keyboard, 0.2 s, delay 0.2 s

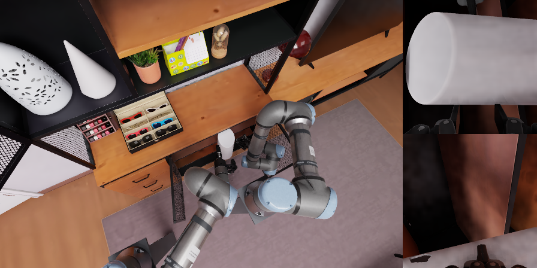R 229 1251 483, -81 42 41, 18 84 -51, 0. L 109 1237 415, -6 38 92, 9 92 -38, 44. Camera 644, 0 92 39, 100 0 0

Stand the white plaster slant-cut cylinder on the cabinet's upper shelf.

R> a4 r4 w10 i1 q1 L> a4 r3 w8 i1 q1
